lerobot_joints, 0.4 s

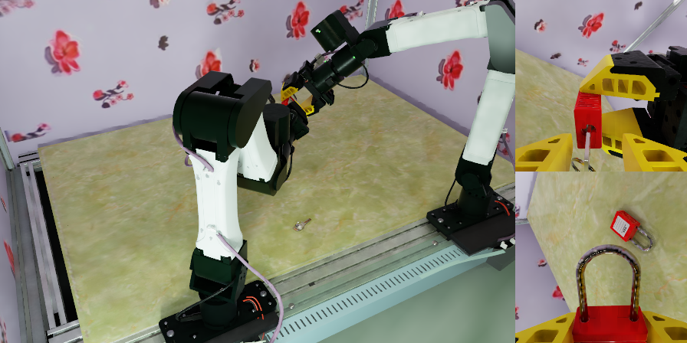R joints 34 90 69 -25 -14 76, 344 -38 189, 44 56 -70, -43 -55 -72, 38. L joints -51 92 26 68 -12 -43, 296 3 197, 78 -62 3, -46 -55 69, 31. Camera -492 481 693, 72 -37 -58, -46 -89 0
{"right_j1.pos": 34.2, "right_j2.pos": 89.7, "right_j3.pos": 69.2, "right_j4.pos": -25.3, "right_j5.pos": -13.7, "right_j6.pos": 75.8, "right_grip.pos": 41, "left_j1.pos": -51.1, "left_j2.pos": 91.8, "left_j3.pos": 26.1, "left_j4.pos": 67.8, "left_j5.pos": -11.6, "left_j6.pos": -43.2, "left_grip.pos": 34}

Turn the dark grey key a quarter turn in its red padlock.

{"right_j1.pos": 34.1, "right_j2.pos": 90.0, "right_j3.pos": 69.3, "right_j4.pos": -25.4, "right_j5.pos": -13.9, "right_j6.pos": 75.7, "right_grip.pos": 0, "left_j1.pos": -50.8, "left_j2.pos": 92.2, "left_j3.pos": 26.6, "left_j4.pos": 65.6, "left_j5.pos": -10.8, "left_j6.pos": -44.5, "left_grip.pos": 25}
